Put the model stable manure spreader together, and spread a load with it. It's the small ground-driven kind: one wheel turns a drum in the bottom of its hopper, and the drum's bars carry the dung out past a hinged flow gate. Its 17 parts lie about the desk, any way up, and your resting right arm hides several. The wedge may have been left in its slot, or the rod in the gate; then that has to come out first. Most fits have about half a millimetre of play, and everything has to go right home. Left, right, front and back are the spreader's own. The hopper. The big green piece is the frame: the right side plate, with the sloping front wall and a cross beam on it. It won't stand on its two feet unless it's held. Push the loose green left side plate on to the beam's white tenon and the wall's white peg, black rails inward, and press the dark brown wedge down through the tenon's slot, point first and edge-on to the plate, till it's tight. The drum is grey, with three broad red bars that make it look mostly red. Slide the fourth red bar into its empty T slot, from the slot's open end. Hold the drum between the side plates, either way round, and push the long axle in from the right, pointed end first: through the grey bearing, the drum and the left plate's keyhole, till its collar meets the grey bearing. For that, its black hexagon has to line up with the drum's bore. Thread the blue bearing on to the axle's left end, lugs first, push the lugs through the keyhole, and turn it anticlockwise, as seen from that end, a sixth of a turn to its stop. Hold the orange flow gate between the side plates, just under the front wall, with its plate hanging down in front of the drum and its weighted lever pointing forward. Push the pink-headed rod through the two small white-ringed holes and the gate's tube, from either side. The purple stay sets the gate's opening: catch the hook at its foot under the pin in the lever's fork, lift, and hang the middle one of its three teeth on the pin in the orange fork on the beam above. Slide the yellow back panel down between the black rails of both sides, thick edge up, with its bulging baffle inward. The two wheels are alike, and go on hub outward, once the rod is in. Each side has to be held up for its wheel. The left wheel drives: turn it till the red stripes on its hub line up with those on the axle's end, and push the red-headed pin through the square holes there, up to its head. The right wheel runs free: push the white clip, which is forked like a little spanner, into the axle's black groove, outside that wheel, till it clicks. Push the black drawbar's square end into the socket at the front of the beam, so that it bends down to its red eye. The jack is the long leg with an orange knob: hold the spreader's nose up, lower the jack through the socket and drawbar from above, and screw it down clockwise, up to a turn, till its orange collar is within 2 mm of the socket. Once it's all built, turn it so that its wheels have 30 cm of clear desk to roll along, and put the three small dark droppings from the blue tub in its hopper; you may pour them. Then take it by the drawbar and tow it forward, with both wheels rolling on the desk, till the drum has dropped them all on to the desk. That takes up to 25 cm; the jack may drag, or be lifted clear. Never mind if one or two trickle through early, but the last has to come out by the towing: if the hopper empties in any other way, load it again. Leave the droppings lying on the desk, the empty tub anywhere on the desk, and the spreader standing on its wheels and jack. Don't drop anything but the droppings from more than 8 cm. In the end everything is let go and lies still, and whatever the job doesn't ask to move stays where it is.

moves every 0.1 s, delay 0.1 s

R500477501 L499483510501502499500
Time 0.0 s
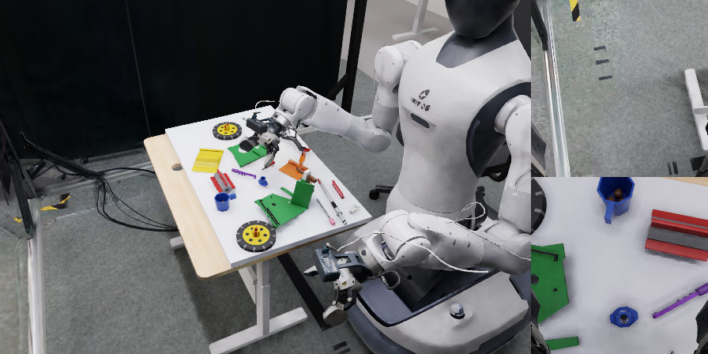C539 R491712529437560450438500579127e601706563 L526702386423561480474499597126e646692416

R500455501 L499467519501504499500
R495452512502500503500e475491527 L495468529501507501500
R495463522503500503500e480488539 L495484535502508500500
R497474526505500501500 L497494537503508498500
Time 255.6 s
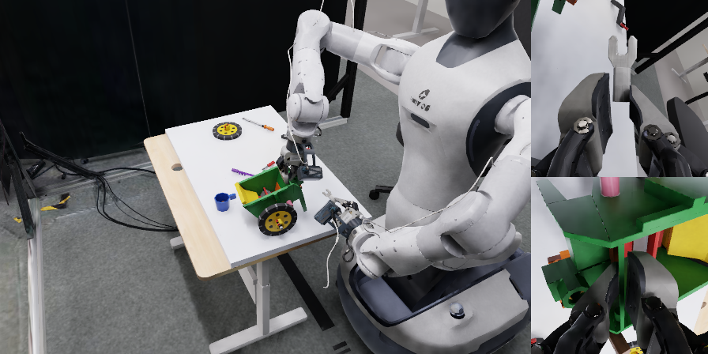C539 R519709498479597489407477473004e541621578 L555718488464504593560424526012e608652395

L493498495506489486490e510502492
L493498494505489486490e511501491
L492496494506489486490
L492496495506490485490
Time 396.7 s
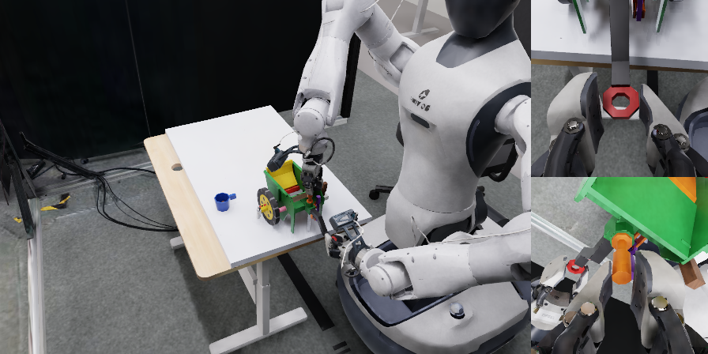C539 R536704479502600498540501591014e558586533 L549724456455537581587500549028e631650379

hold
hold
hold
hold
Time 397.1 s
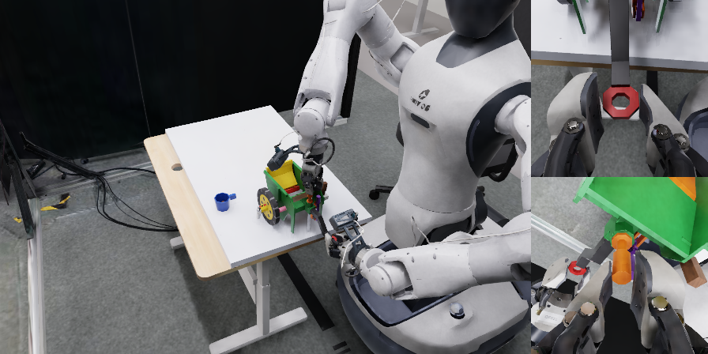C539 R536704479502600498542501591014e559585532 L549724456455537581587500549028e631650379

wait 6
R499502501500516500490
R499502501501532499490
R499502501501520500514
R499502501501504501511
R499501500500500501508
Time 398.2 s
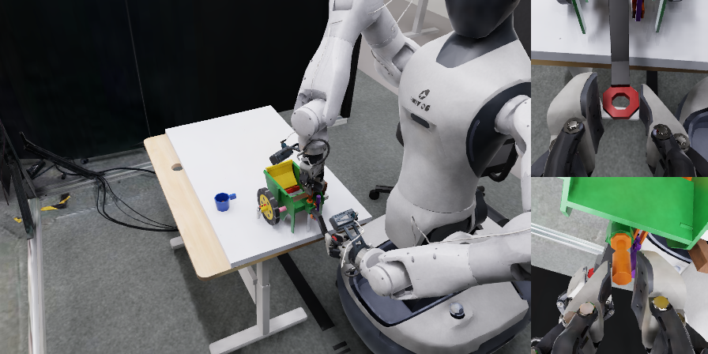C539 R536704479503600498565500576020e562584529 L549724456455536582588500548028e631650379

L499503496
L499503496
L499503497
L500503497
L500503497
L500503497
L500503497
L500503497
L500503497
L500502497
L500502497
L500502497
L500502497
L500502498
L500502498
L500502498
L500502498
L500502498
L500502498
hold
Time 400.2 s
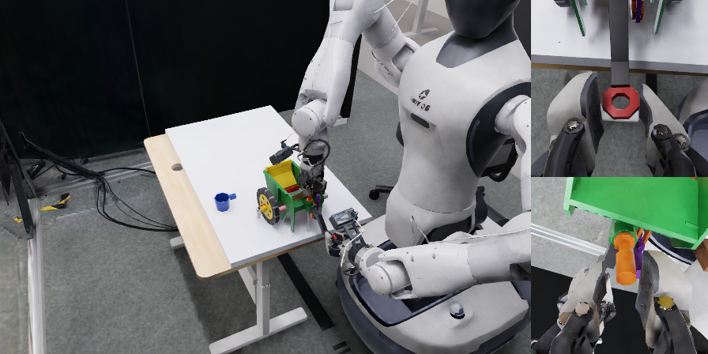C539 R536705479502600498565500576024e562584529 L549724456455536582588500548028e630650379

hold
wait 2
R496485504500499501500
R492469508499498501500
R482476514498496503500
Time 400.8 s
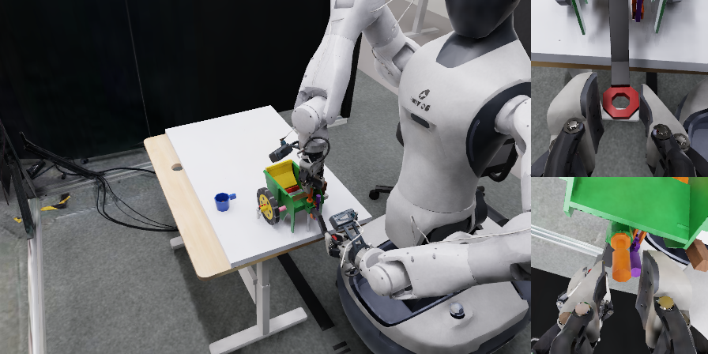C539 R535699481501600498564500577024e562582532 L549724456455537582588500548028e631650379

R475492519497494505500
R475501523497494505500
R484501516498496502500
R484501515498496502500
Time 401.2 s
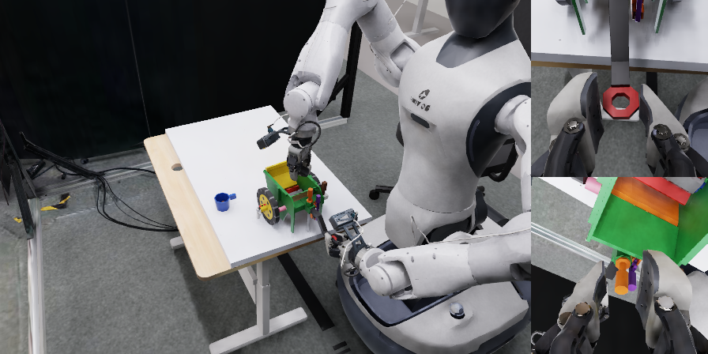C539 R526697488494600495557507582024e561581541 L549724456455537582588500548028e631650379

R478501519498493505500
R475502524498493505500e495501521
R485501516498496503500
R483501517499495504500
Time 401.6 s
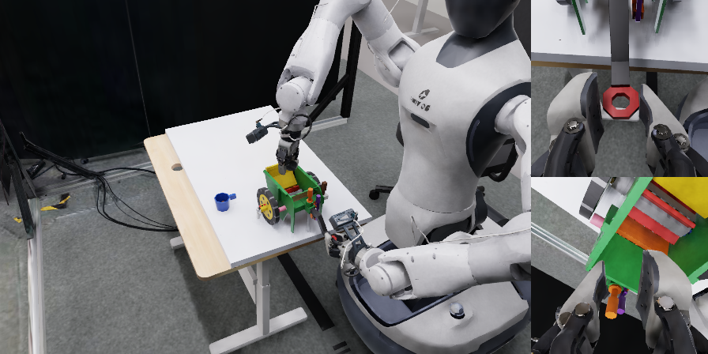C539 R517697495488599492548512587024e559581548 L549724456455537582588500548028e631650379

R477502520500492506500
R473502524500492507500
R485501515499495504500
R485502515500494504500
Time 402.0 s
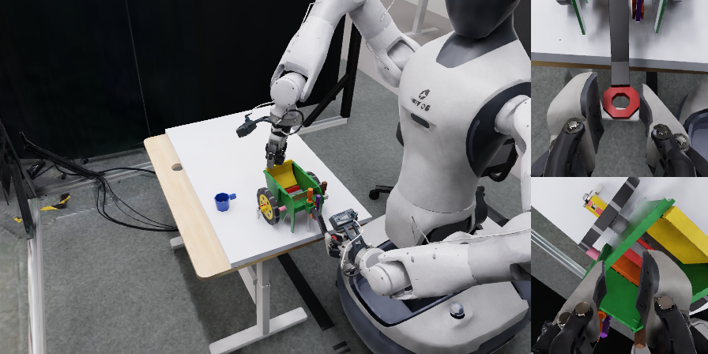C539 R507698503480598491537516591024e558582554 L549724456455537582588500548028e631650379

R478503519501490508500
R478504519500492507500
R480506519500491508500
R477507521501488511500
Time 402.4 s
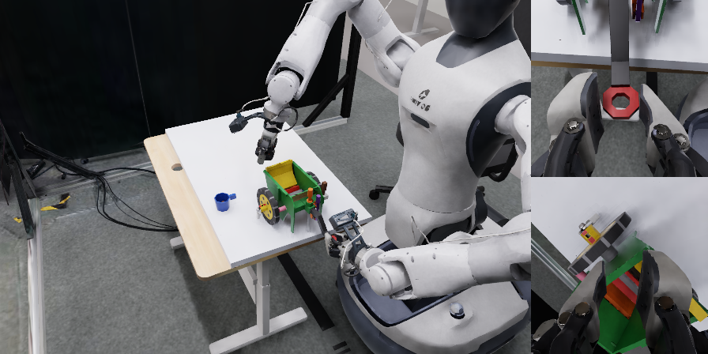C539 R499699510471595488522519596024e557583558 L549724456455537582588500548028e631650379

R480511522500487512500
R483513519499487512500e494510520
R487516517498488512500e492513521
R489519515497488512500
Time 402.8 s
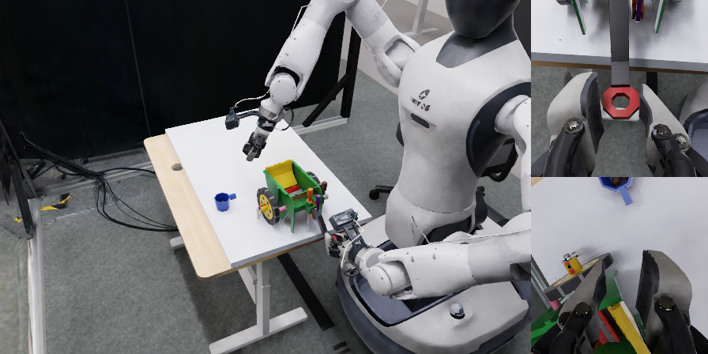C539 R489702517455587480499521598024e555586564 L549724456455537582588500548028e631650379

R491522515496489512500
R492523515494489512500
R494526513494489512500
R494528512496490512500
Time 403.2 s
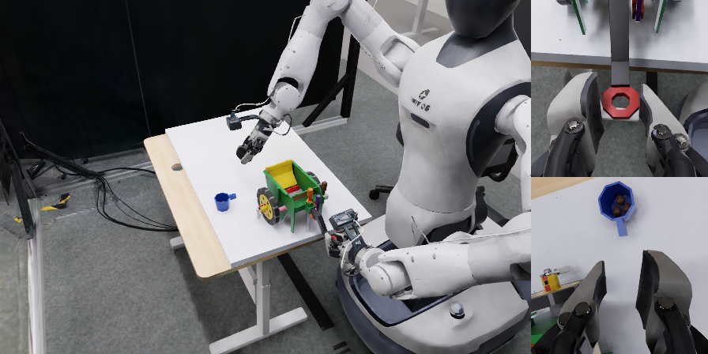C539 R484708522443574465475525594024e551593570 L549724456455537582588500548028e631650379

R495531506498490513500
R496532502499490514500e481539505
R501532496502491512500e483537500
R503527492504493509500
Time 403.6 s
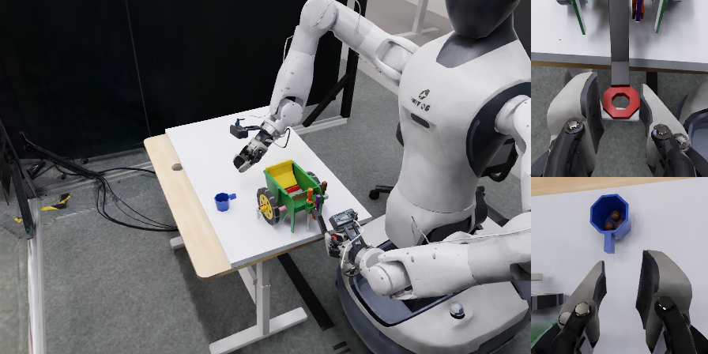C539 R481719523435560454456520588024e544606571 L549724456455537582588500548028e631650379

R504521489504494507500
R503517491505495506500
R504514491505496505500
R504510491503497503500
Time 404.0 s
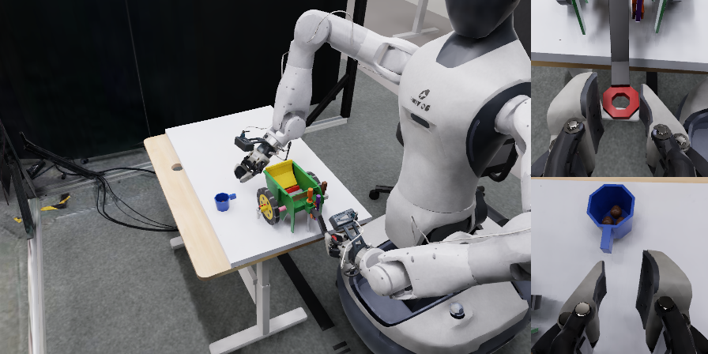C539 R481726520432556453448508585024e540614567 L549724456455537582588500548028e631650379

R503508493502497502500
R502507495503498502500
R502507495503498502500
R502506494502498502500e498508499
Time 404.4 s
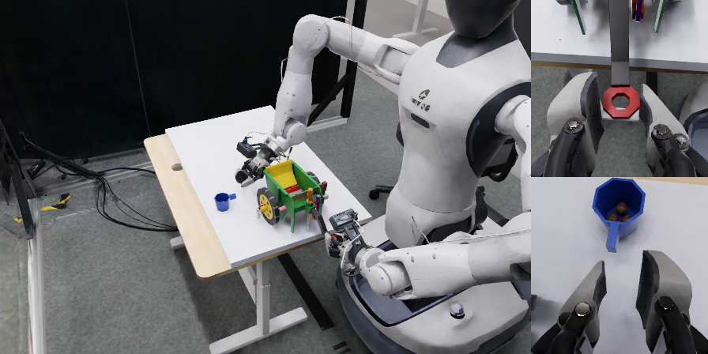C539 R482729518431555453445503583024e538617564 L549724456455537582588500548028e631650379

R502506494502498503500e498508499
R502505496
R503504498
R504505499
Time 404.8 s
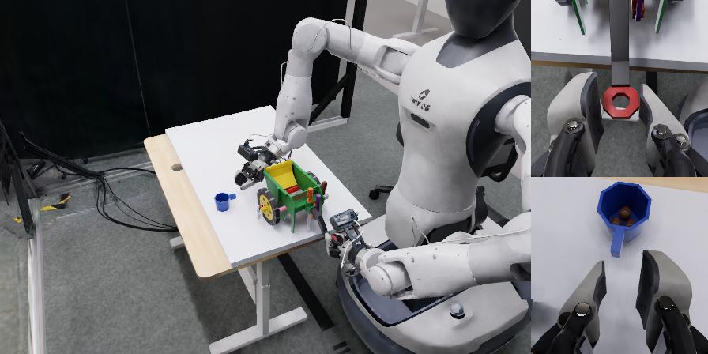C539 R481730517430553453444499583024e538619563 L549724456455537581588500548028e631650379

R504505499
R504505499
R504505499
R505505499
R505505499
R505505499
R505505499
R505505499
R505505499
R505505499
R505505499
R499510495
R495514492
R496517490
R500500500500500500500
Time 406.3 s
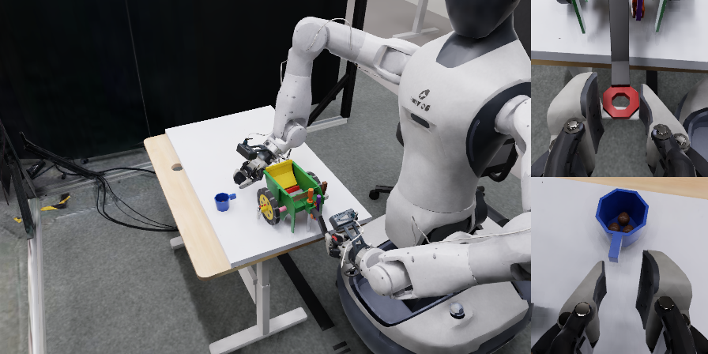C539 R479729516429553453444499583024e538618563 L549724456455537581588500548028e631650379

R500500500 L499499501
R502504502 L498497502
R502500501 L499497501
R502499501 L499498500
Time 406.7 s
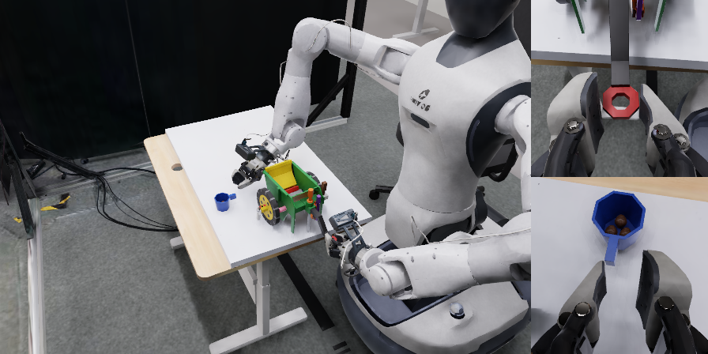C539 R479729517430553452443499582024e538618563 L549725456455537581588500548028e631650379

L499498500
L499498500
L500498500
L500497500
L500498500
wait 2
L504498493
L508499485
